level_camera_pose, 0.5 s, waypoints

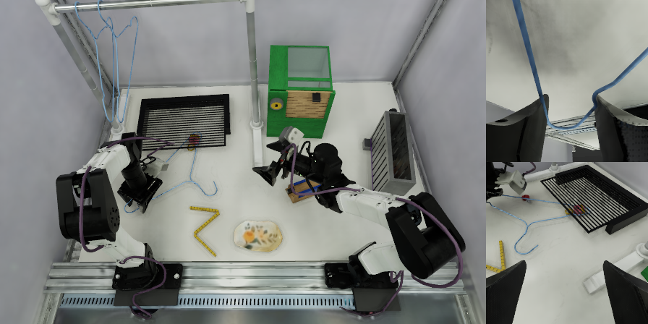R 27 790 472, -87 7 49, 49 1 87, 84. L -376 933 389, -5 99 -9, 87 0 -49, 51. Camera 980, -4 87 50, 100 4 0
R507697368413507549549501587084 L406733347495599491587500451051

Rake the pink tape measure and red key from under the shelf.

R507697368413506549549500587084 L396732333493599487579497438011
